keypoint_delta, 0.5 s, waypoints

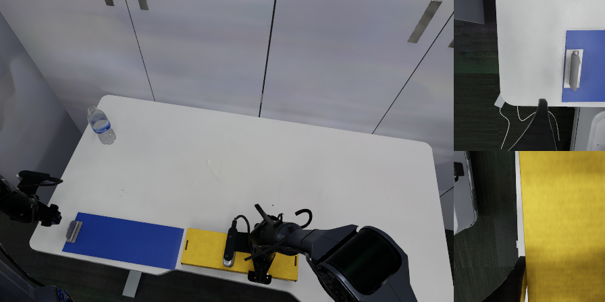R 87 872 209, 2 100 4, 16 -4 99, 91. L -479 832 298, 1 100 8, 99 0 -15, 59. Camera 958, 0 85 52, 100 0 0

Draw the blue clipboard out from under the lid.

R501494508499496503497505479 L500500500505500500496500501
